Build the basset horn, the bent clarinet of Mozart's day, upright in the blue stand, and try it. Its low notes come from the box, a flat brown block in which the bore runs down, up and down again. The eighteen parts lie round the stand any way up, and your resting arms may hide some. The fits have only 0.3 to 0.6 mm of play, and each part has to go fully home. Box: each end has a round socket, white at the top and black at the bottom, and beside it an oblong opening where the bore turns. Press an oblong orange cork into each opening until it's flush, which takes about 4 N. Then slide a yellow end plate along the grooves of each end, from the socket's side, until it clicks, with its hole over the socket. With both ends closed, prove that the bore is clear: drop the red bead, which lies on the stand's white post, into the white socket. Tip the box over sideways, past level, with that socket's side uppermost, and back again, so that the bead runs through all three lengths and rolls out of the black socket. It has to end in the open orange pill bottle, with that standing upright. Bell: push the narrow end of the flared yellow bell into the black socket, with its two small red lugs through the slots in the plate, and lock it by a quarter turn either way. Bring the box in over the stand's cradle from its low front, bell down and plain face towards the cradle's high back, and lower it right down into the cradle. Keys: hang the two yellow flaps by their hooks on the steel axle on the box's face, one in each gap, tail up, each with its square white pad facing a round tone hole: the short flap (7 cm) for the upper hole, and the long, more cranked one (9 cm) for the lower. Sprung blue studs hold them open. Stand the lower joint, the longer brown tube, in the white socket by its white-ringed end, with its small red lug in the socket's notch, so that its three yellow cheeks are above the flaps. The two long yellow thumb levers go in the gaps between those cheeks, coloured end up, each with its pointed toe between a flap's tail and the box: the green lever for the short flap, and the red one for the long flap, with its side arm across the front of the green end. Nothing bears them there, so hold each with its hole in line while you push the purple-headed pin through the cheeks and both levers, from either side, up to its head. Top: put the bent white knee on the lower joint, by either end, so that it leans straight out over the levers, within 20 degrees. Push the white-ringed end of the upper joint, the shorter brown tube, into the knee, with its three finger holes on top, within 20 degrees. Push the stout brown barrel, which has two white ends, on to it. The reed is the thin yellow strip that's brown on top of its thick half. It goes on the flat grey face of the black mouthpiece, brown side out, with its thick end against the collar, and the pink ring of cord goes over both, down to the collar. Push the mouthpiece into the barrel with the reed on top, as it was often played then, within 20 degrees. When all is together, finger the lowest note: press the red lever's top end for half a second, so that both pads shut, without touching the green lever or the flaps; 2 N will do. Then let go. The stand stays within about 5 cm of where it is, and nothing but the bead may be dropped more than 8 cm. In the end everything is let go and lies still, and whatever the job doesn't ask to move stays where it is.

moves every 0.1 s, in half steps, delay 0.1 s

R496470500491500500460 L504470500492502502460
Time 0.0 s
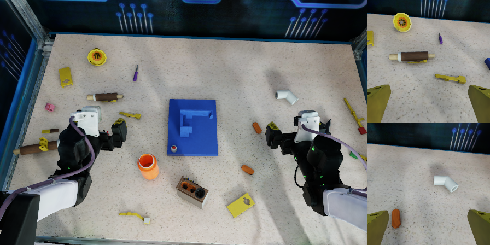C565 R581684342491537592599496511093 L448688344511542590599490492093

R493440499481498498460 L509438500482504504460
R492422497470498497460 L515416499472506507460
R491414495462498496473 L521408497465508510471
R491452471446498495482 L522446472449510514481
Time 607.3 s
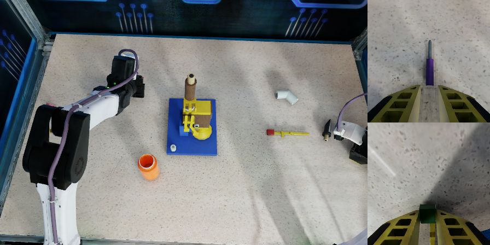C565 R637705324506600498555498583017 L463705387503572569600500495018

L502504514
L503502512
L502498508
L502498504
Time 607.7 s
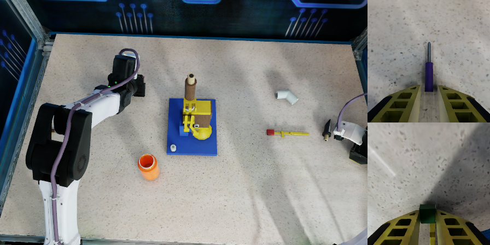C565 R637705324506600498555498583017 L464706389504572569600500494018

L502498504
L502500504
L502498504
L502498504
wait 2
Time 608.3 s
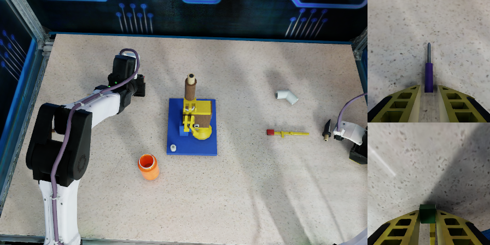C565 R637705324506600498555498583017 L464706389504572570600500494018

L501500502500500500482
L501500502500500500482
L500500500500500500492
L500500500500500500492
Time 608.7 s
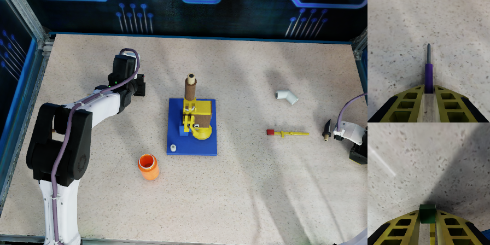C565 R637705324506600498555498583017 L464705389504571570600500494008

L499500498500500500492
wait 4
R500464500 L500466496
R500428500499498498490 L498432492
R485404505504498494490 L502426486495510504492
R479382526516496483490 L505420478492518506492
R473370537526496476490 L508416476491526509492
R482394536524498477490 L508426480495520507492
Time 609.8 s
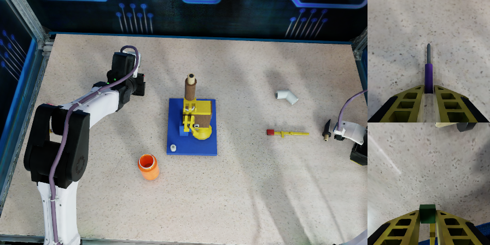C565 R632698322505600495553502585017 L464703388506574567599502489008

R482404531526502476490 L508434476495522507492
R478410528528504475490 L509442469493526508492
R469402528534504473490 L509440464490530507492
R476418525529504477490 L508438474494522505492
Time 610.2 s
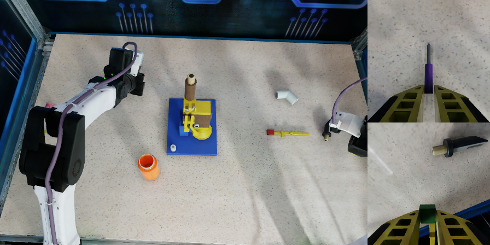C565 R626686324512599504550491586017 L465700385510578562597505478009

R475420532535506476490 L509432473495524504492
R472426538540506476490 L512430465495530504492
R469426542542506476490 L512434461494532505492
R461416561553504477490 L512430456494534505492
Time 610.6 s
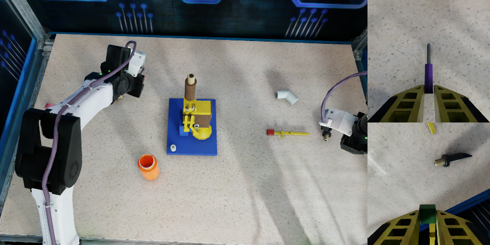C565 R618679324518598511548481586017 L466697382515581557594506466009

R462412574560508478490 L515428453494538505492
R468420571559508480490 L516430455493534503492
R463416575561510484490 L516430450493536503492
R458412578567510488490 L516430446492538502492
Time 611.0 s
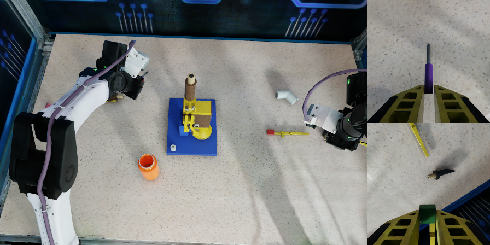C565 R608674328524594526543466584017 L468693378522583551587507451009

R461412576565510491490 L513434445494536501492
R456408574568510494490 L512430441493538499492
R452402576570512497490 L514428438495540498492
R454404571569510500490 L515430439495536498492
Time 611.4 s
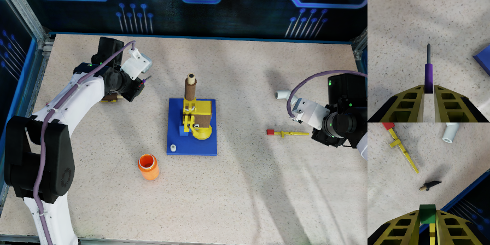C565 R599670332526588541541452577017 L469689373529586543577506436009

R447398570571510506490 L517426434494538496492
R444392567573512509490 L517424430495540494492
R447392565570512511490 L516428432495538494492
R441388562571510515490 L515426426495538494492
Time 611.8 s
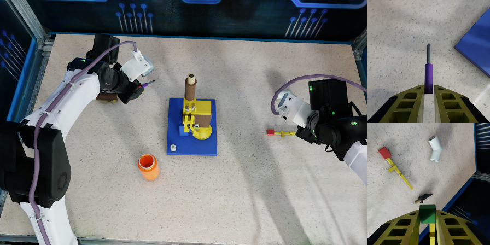C565 R589666336524580555541440569017 L471684367536586535565504424009

R438384556573512518490 L518422422496540491492
R443386552569510520490 L517426425496536491492
R437380548572510525490 L516420419495538489492
R435374545572512530490 L518418414496540487492
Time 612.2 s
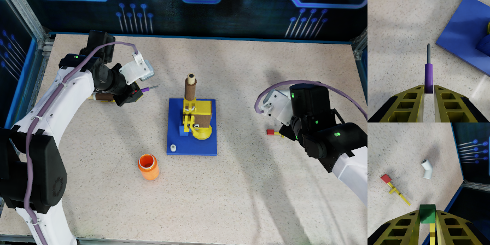C565 R578661339520571568543432559017 L473679361543586528551502414009

R441380539568512530490 L518422418496536487492
R437374535568510536490 L519418411497538484492
R436372529570510540490 L521414406497542484492
R443374525565510538490 L517420412497536484492
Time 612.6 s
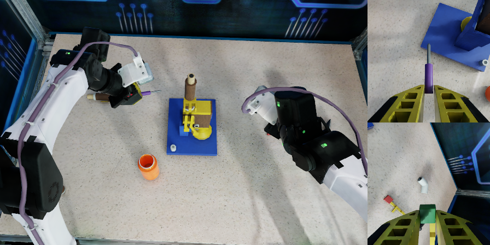C565 R567657340514561578548427549017 L475672354551583520535501406009

R439370521566510544490 L521414406498536481492
R437366517565510548490 L522408398497538479492
R447374514562510546490 L519416406497534479492
R442370508562510550490 L527412405499532479492
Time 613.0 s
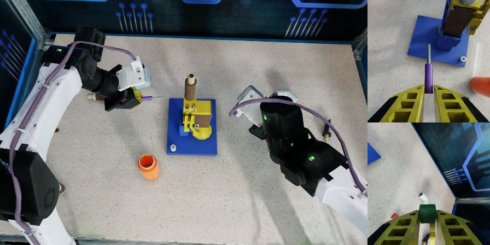C565 R557653340506551586554426540017 L477664347559580512519501402009

R437366504563510556490 L535414401498532477492
R451372504556510553490 L533424411495526480492
R447370497555508560490 L545438427495520485492
R446368493555508564490 L555452440492512488492
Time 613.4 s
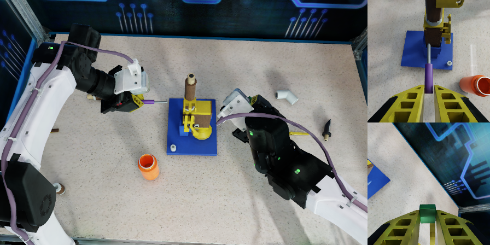C565 R546649338498541591563429533017 L479657341565575507507503400009

R456376492550508558490 L551462444491508491492
R449376487551506564490 L537462451491504491492
R448378485549506570490 L517462461492500493492
R461386488544506563490 L511464463492498493492
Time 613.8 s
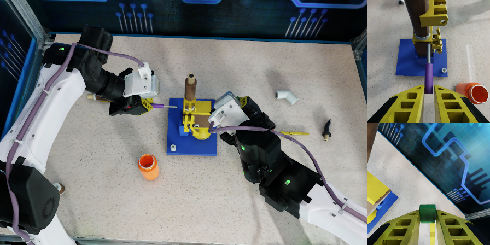C565 R537645335491530595572436527017 L485657338567575503501503400009

R453392485541504567490 L509464464492498493492
R447400481541506571490 L508464465492498493492
R457410485537506562490 L507468468495500494492
R450426484533504564490 L504480471492500497492
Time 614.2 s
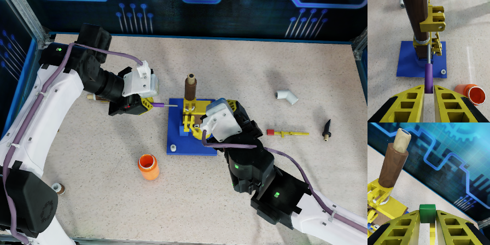C565 R527641331483518597582448524017 L486654337568573504502503400009

R450430484531504569490 L504494480491500500492
R460428486529504566490 L503504488491500500492
R450438475527500569490 L502506495
R454438473527502574490 L500504500
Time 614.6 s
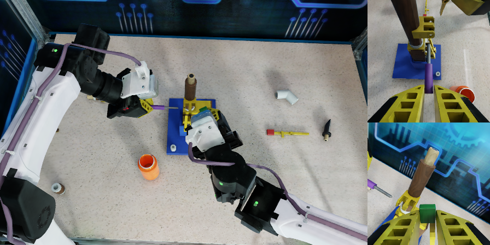C565 R517643327478511597588458525017 L486651334569572502503500400009

R462438476525502570490 L501506502
R466442481522502569490 L500504504
R478438486520502570490 L500504504
R479436488520502570490 L500504504
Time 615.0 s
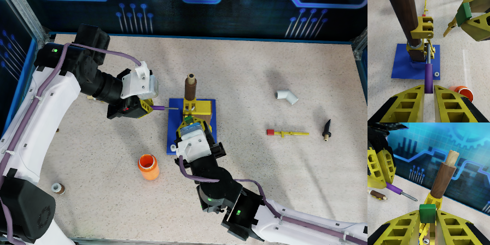C565 R508646323473503596592472527017 L486651333569572502503499400009

R488438488516502561490 L500504504
R500434500516504552490 L500504504
R510428511515506544490 L500504504
R513430518515508540490 L502504504
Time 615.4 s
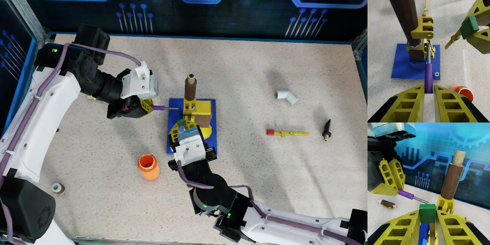C565 R505646322471498596595483528017 L486651333569572502503500400009

R510434522513506536490 L499506503
R510432526512506534490 L499506503
R509426527514506533490 L501506502
R505424524514504533490 L501506502
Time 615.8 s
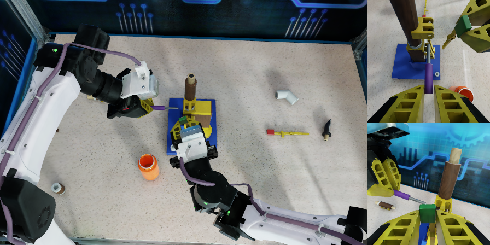C565 R506647324473498596595485526017 L486651333569572502503500400009

R500424518516502532490 L501504502
R497426512516502532490 L499504503
R495426509516500532490 L501504502
R495424509516500532490
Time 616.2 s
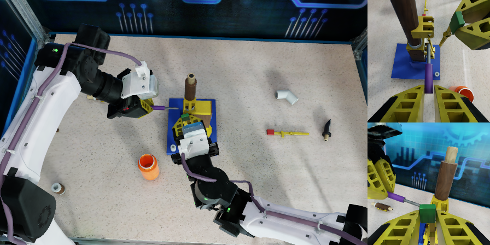C565 R507647326475498597596485525017 L486652333569572501503499400009

R497420508516500532490
R497420508516500532490
R499426507515500531490
R502444504512500525490
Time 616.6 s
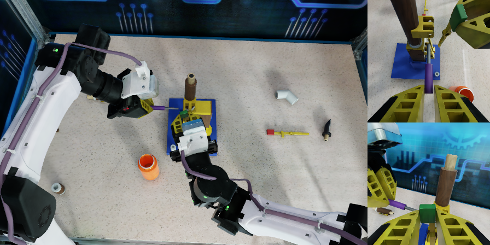C565 R506644327475495597596489524017 L486652333569572501503499400009

R503462501510500520490
R504474498506500513490
R501484497504500509490
R502492499
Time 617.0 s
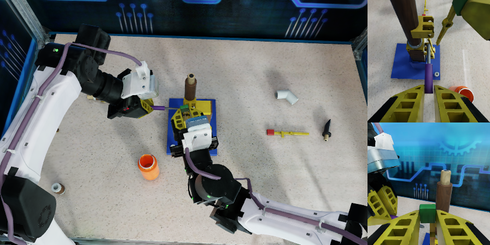C565 R506638327476489596597497524017 L486652333569572501503499400009

R500496500
hold
hold
hold
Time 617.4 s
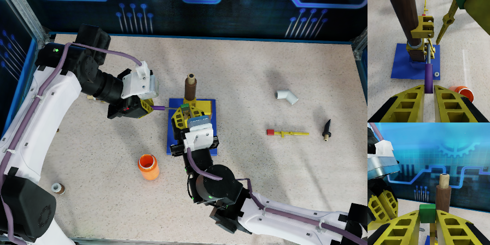C565 R506637327476487596597499524017 L486652333569572501503499400009

R500504500
R500504500
R500504500
R500504500
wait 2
R500504504
R500504509
R500504513496502497490
R499504516
R495506513
R496510511496500495490
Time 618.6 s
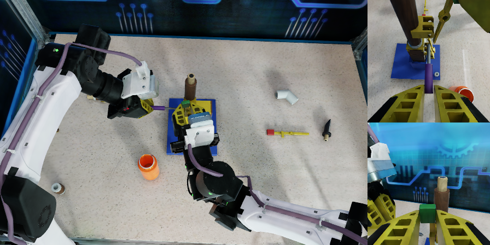C565 R507636329478487597597500523017 L486652333569572501503499400009

R495514509495500494490
R497514508495500494490
R499512507497500495490
R501512506497500495490
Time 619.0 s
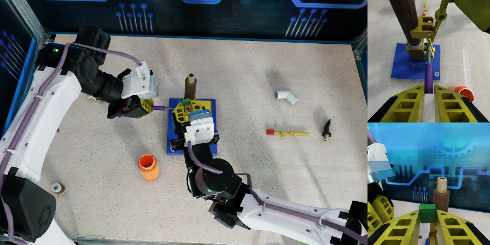C565 R507636330478487597598500522017 L486652333569572501503499400009

R500512504497502495490
R498510501496506497490
R497510504496514497490
R499510503497520499490
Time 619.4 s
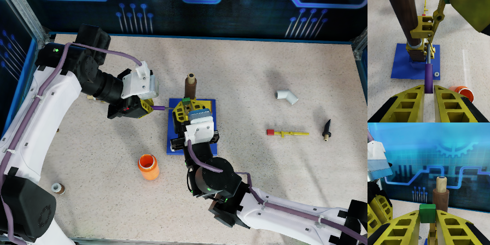C565 R506636331478488597598500522017 L486652333569572501503499400009

R503510505496526500490
R504512503496526497490
R506512504496520497490
R507512501496514497490
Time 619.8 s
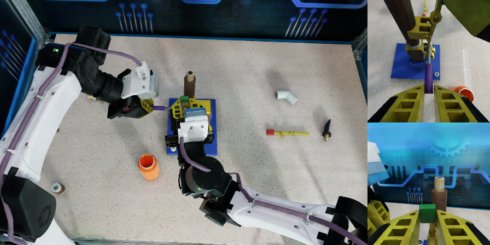C565 R506636331488488599599501512017 L486652333569572501503499400009

R504512500498508496490
R504512500498508496490
R504510500498506496490
R503510501498506496490
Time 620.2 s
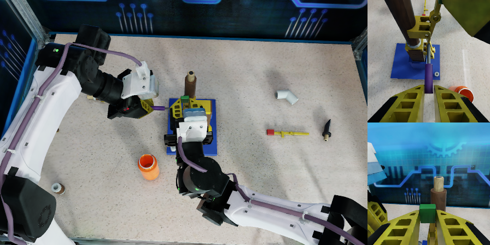C565 R506636332491488599600502510017 L486652333569572501503499400009

R502510499497504495490
R502508499
R502506499
R500506500
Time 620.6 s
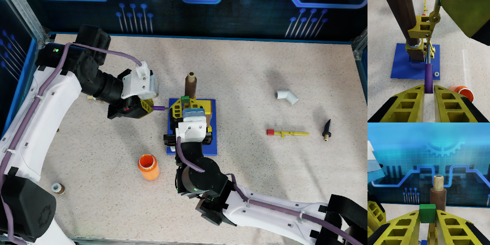C565 R506637332492488599600501508017 L486652333569572501503499400009

hold
hold
hold
hold
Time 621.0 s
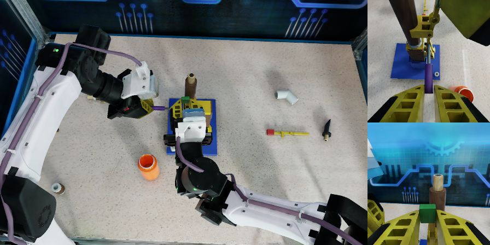C565 R506638332493489599600500507017 L486652333569572501503499400009

hold
hold
hold
hold
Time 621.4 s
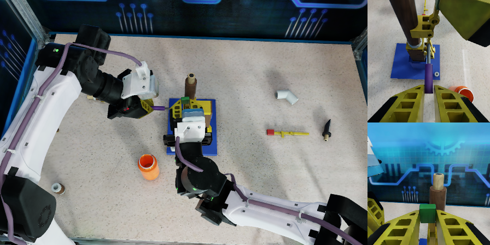C565 R506638332493489599600499507017 L486652333569572501503499400009

hold
R501498502501504502490
R500500504500508504490
R499498507500512504490
R500498509500514504490
R501498506500510504490
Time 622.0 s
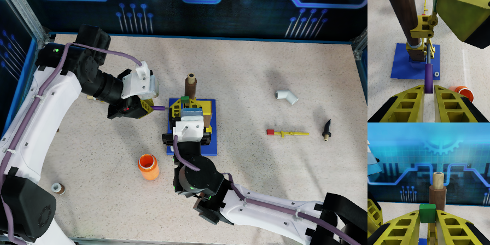C565 R506638333496490599600499504017 L486652333569572501503499400009

R501500502501506506490
R500502500503504505490
R500504500503504505490
R500500500503502505490
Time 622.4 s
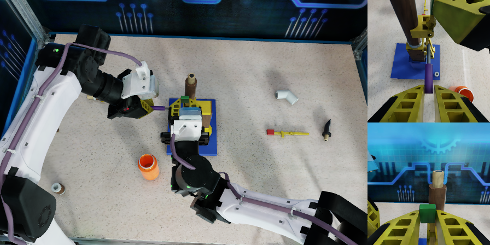C565 R506640333499490600600499501017 L486652333569572501503499400009

R502494499503502507490
R502492499503502507490
R502492499503502507490
R502492499503502507490
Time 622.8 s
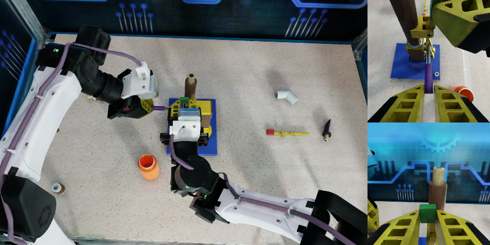C565 R506640333499491600600498501017 L486652333569572501503499400009

R502492499503502507490
R500492500503500505490
R500494500
R498496501
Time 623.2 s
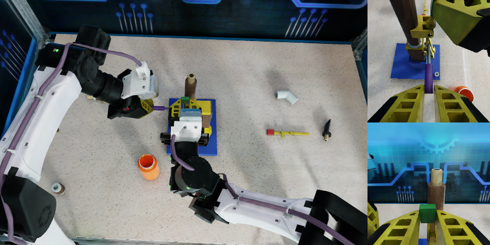C565 R506640333500489599600501500017 L486652333569572501503499400009

hold
hold
hold
hold
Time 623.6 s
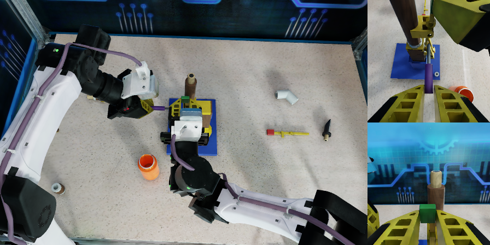C565 R506639333500489599600502500017 L486652333569572501503499400009

hold
R503506501499498498490
R504512503498496496490
R504514503
R504518503
R503522501
R500526500498496496490
R500530500498496496490
R501534502498496496490
R503534501498496496490
R503532501
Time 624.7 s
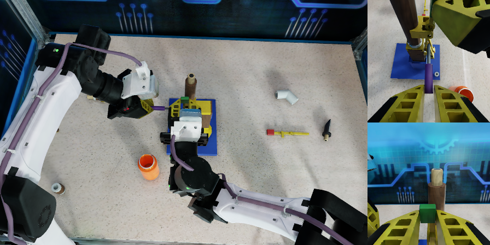C565 R506640333500489599600502500017 L486652333569572501503499400009

R503528501
R503526501
R503524501
R502524499498496496490
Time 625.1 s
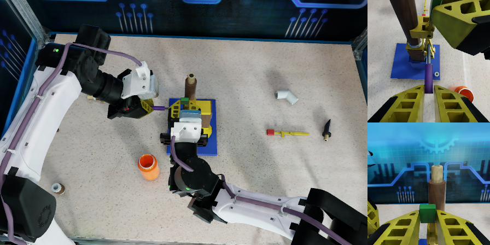C565 R506641333500489599600502500017 L486652333569572501503499400009

R502524499498496496490
R502524499498496496490
R500520500498496496490
R500512500
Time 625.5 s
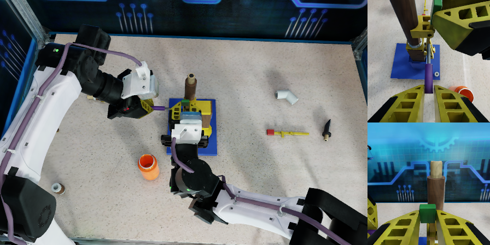C565 R506643333500489599600501500017 L486652333569572501503499400009

R501504502
hold
hold
hold
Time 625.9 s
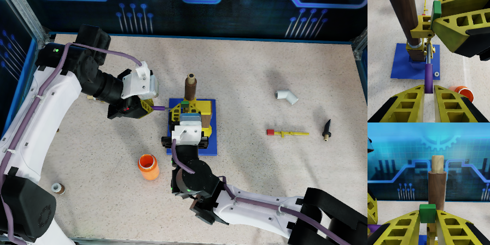C565 R506644333498490599600500502017 L486652333569572501503499400009

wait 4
R500498500501504502490
hold
hold
hold
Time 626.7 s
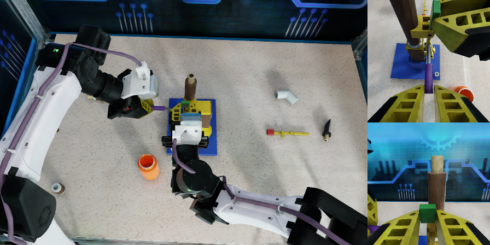C565 R506644333498489599600501502017 L486652333569572501503499400009

hold
hold
hold
R501496502
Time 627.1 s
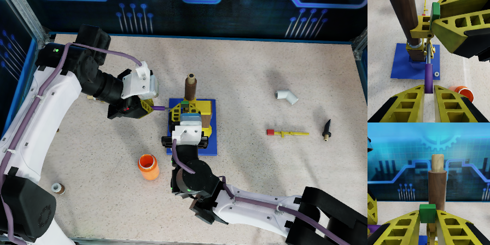C565 R506645333498489599600501502017 L486652333569572501503499400009

R501494502
R501492502
R498494501
R500496500
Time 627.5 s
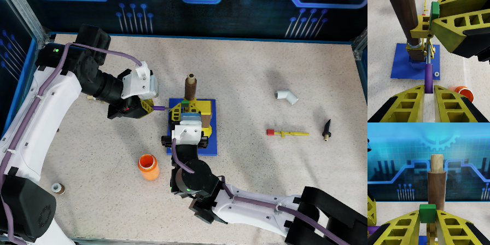C565 R506644333499489599600501501017 L486652333569572501503499400009

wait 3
R498496501
R498492501
R498494501
R500494500
hold
